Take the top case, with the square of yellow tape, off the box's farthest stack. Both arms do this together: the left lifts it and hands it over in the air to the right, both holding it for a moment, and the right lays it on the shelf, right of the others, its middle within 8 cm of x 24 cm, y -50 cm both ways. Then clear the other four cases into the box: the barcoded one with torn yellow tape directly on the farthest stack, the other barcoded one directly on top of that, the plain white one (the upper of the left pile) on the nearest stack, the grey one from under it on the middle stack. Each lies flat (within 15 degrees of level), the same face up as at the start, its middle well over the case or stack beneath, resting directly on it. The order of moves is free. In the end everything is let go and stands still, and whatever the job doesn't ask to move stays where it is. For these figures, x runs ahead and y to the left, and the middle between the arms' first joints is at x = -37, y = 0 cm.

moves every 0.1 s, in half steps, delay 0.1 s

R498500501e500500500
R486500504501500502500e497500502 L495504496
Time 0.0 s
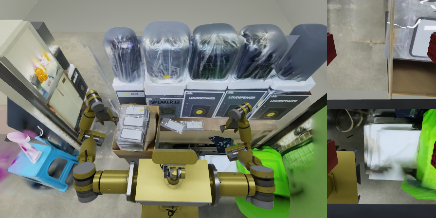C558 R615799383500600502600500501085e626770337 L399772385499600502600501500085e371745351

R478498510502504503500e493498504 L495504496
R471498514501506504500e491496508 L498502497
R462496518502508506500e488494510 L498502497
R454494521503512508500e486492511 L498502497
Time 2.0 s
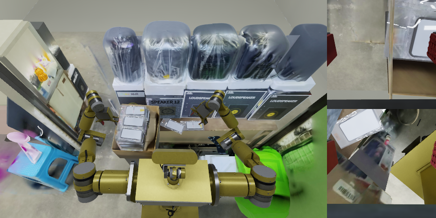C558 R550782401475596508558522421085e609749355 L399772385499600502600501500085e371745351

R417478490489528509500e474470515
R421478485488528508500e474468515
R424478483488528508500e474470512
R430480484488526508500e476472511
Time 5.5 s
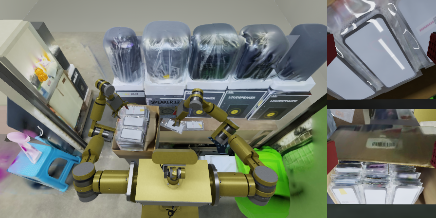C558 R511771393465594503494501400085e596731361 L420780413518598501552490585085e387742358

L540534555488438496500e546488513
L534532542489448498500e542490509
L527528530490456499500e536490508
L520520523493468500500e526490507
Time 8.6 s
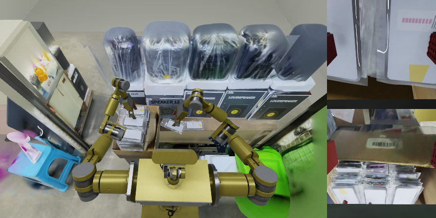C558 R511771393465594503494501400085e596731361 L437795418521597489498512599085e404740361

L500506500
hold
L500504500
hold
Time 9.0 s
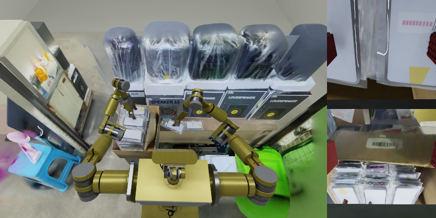C558 R511771393465594503494501400085e596731361 L437796419522597489498512599085e403740361

L500500500
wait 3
L500502500
L500504500
L499502496
L501500490
L501502490
L500502488
L500502493
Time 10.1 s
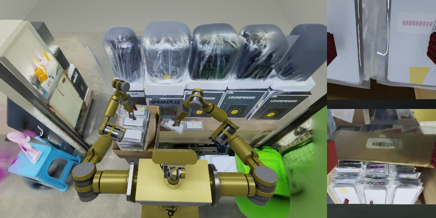C558 R511771393465594503494501400085e596731361 L438797417522597489499511599085e403742360

L501494497
L500484500
L500478500
L501472502
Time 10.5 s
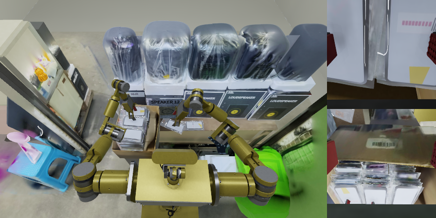C558 R511771393465594503494501400085e596731361 L437795416521597489498512599085e403742360

L501482502
L500496500
hold
hold
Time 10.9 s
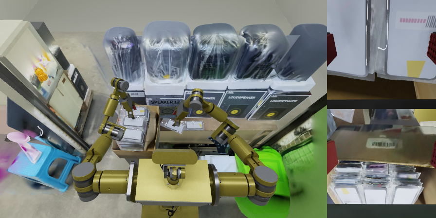C558 R511771393465594503494501400085e596731361 L437792416521597489498511599085e403740361

L486496523507500500500e492492503
L460490567520502501500e473486503
L452486572523502502500e469486504
L471492536511500502500e482494502
L493500507
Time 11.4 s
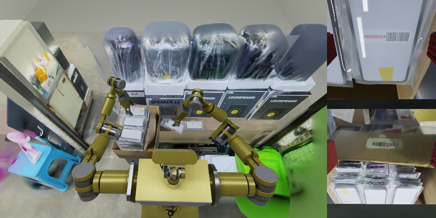C558 R511771393465594503494501400085e596731361 L431791426521598499499501600085e399739361

hold
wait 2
L503508501e501508497
L506526498e501518494
L506530498e500520493
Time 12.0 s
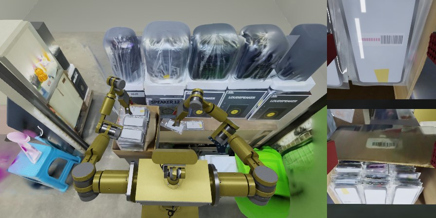C558 R511771393465594503494501400085e596731361 L430791427520598501499500600085e399739361

L503518498e499510496
L502504499
hold
hold
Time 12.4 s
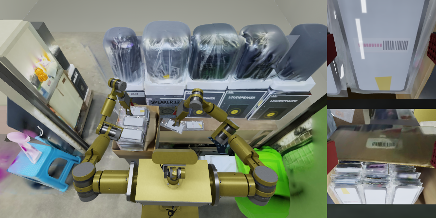C558 R511771393465594503494501400085e596731361 L431795427520598500499500600085e399741360

hold
L500502500
L500504500
L500506500
L500506500
L500506500
L500504500
L500504500
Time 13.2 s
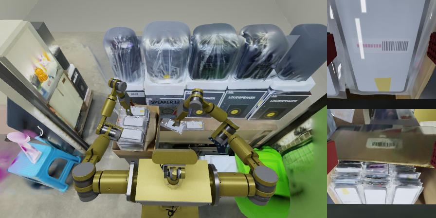C558 R511771393465594503494501400085e596731361 L431796427520598500499500600085e399741360

hold
L502504499
L502506499
L500506500
L500504500
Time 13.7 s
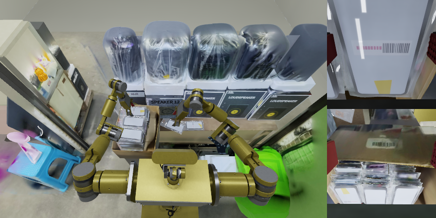C558 R511771393465594503494501400085e596731361 L431797427520598500499500600085e399742360

hold
hold
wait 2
L500500500502500499480
L500500500502500499480
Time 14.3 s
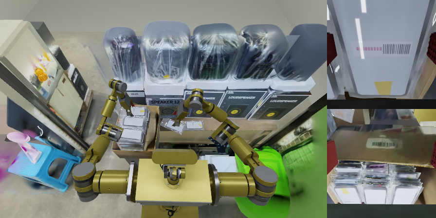C558 R511771393465594503494501400085e596731361 L431797427520598500499500600083e399742360

L500502500500500500484
L500500500500500500490
L500500500500500500490
L500500500500500500490
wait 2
L500488500
L500476500
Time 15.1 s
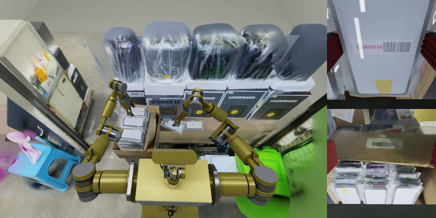C558 R511771393465594503494501400085e596731361 L432797427521598501499500600076e399742360

L503458498
L508442495
L506462498
L504490502
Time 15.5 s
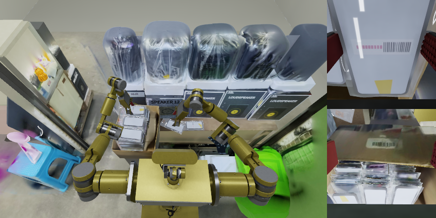C558 R511771393465594503494501400085e596731361 L432789426520598501499500600076e399739361

hold
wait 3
L520498494e512502500
L575496475498504501490e543508500
L640490452497506499490e582514497
